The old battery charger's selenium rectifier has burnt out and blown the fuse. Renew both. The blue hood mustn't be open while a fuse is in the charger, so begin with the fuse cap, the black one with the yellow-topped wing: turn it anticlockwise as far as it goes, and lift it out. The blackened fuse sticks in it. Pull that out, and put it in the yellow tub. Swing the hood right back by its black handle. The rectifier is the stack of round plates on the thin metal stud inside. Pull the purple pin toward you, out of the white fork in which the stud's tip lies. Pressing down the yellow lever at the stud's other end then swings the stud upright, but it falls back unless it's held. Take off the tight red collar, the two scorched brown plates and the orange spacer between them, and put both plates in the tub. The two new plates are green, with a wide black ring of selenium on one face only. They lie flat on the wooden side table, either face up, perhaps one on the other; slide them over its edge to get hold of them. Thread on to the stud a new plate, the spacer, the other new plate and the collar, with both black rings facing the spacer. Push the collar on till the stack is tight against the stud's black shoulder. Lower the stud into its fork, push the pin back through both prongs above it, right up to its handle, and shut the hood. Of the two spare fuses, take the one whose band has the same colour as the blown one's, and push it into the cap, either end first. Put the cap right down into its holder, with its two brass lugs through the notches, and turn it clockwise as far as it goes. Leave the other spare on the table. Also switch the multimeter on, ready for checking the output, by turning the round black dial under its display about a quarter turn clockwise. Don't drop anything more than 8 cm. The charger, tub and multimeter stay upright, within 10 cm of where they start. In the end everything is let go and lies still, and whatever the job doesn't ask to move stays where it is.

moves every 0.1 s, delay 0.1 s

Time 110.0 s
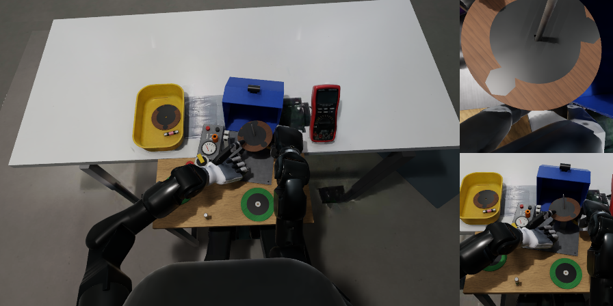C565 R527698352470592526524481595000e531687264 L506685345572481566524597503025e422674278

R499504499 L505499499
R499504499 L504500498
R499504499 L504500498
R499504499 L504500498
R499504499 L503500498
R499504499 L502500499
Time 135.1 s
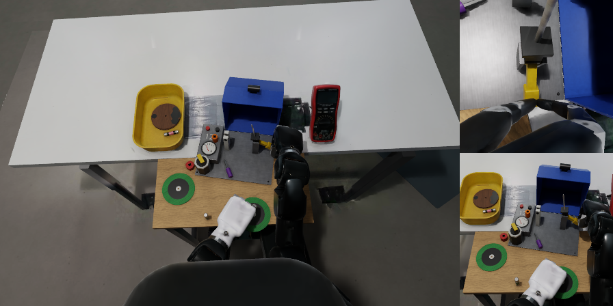C565 R527698352470592526524481595000e531687264 L506711300521593531551463577000e443706231

R499504499 L500502498
R499504499 L500502498
R499504499 L500502498
R499504499 L500502498
R499504499 L500502499
R499504499 L500502499
R499504499 L500502499
R499504499 L500502499
R499504499 L500502499
R499504499 L500502499
R499504499 L500502499
R499504499 L501494501
R499504499 L502486503
R499504499 L502480504
R499504499 L503474506503500498500
R499504499 L501471505510500493500
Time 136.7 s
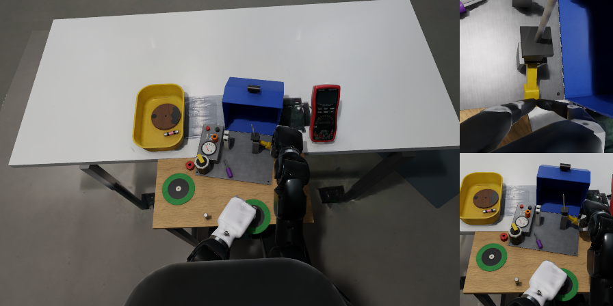C565 R527698352470592526524481595000e531687264 L505710298518595526553468579000e443706232

R500504499 L500469504516501487500
R499504499 L496478496517501485500
R500504499 L491488491516500486500
R500504499 L489492485516500487500
R499504499 L487494483517500487500e480496451
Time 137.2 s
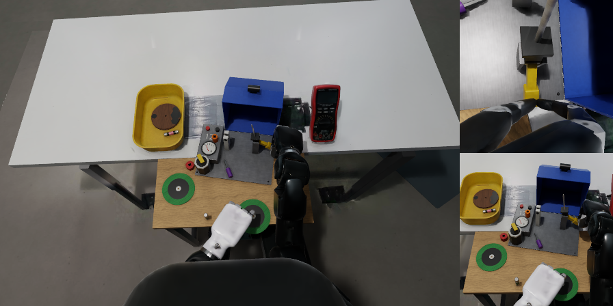C565 R527698352470592526524481595000e531687264 L506702295537582545547442567000e437706221

R500504499 L486496482517500488500e482494452
R499504499 L486497482517500489500
R499504499 L486499485518500490500
R500504499 L487500487518500490500
R499504499 L492504493517501489500
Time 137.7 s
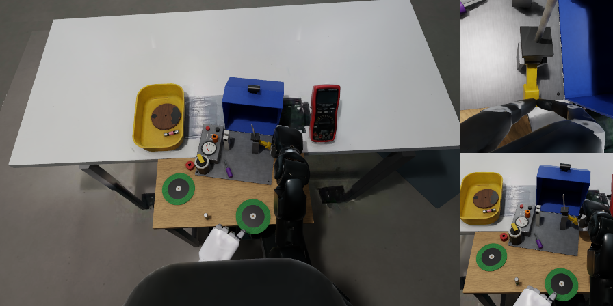C565 R527698352470592526524481595000e531687264 L501703285553558563534418547000e429703203

R499504499 L496506497518502489500
R499504499 L498507503514501492500e511504503
R499504499 L499504507509500495500e514504504
R499504499 L500498509507499495500
R499504499 L501496507507499495500
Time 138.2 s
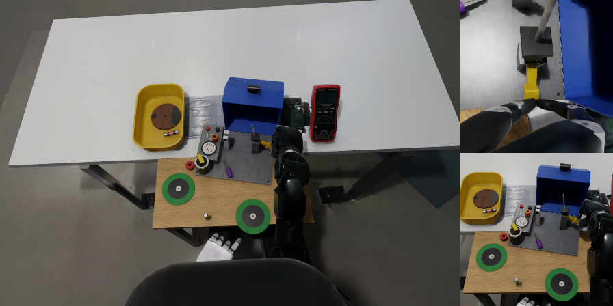C565 R527698352470592526524481595000e531687264 L500710282561539569524408531000e429703200

R499504499 L501496507507500496500
R499504499 L501495508508500496500
R500504499 L500495509508499495500
R499504499 L500492508506499496500
R499504499 L500489507505499498500
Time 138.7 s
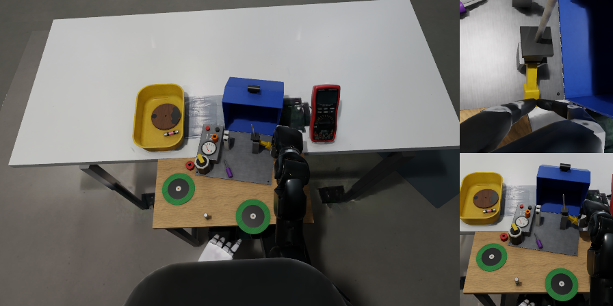C565 R527698352470592526524481595000e531687264 L500714283563533570520406527000e432704202

R499504499 L499487507505499498500
R499504499 L499487506505499498500
R499504499 L499487506505499498500
R499504499 L499487506505499498500
R499504499 L500490505504500499500
R499504499 L500493503
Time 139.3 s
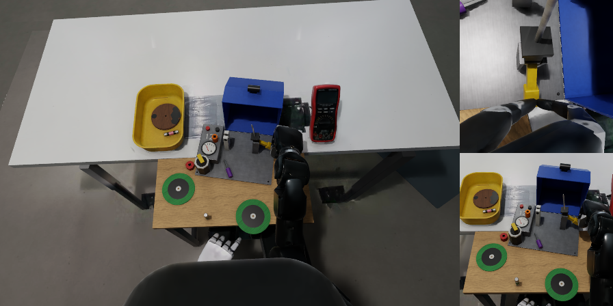C565 R527698352470592526524481595000e531687264 L500713284563531571519405525000e433704203

R499504499 L500496501
R499504499
R499504499
R499504499
R499504499
R499504499 L500500500500500500526
R499504499 L500500500500500500526
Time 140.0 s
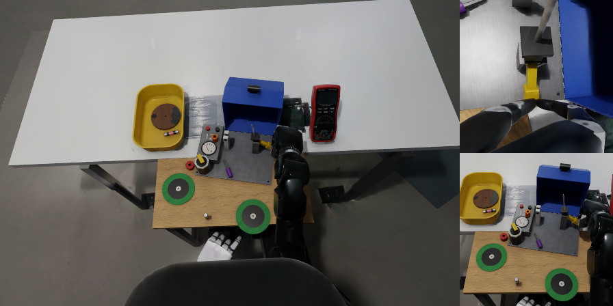C565 R527698352470592526524481595000e531687264 L500711284563529572518404523002e433704204

R499504499 L500500500500500500518
R499504499 L500500500500500500505
R499504499
R500504499
R499504499
R499504499 L505501505
R500504499 L509501508
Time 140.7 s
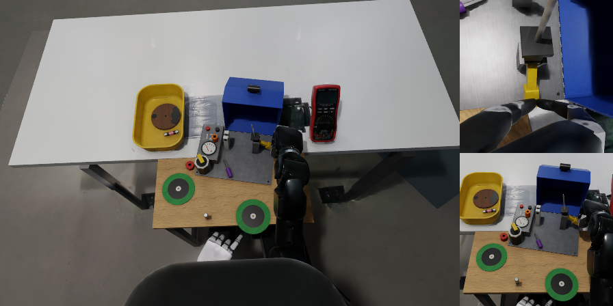C565 R527698352470592526524481595000e531687264 L500711285563529572518404523019e433705204

R499504499 L510501510
R499504499 L506501507
R499504499 L505503505
R499504499 L506503505
R499504499 L506503506
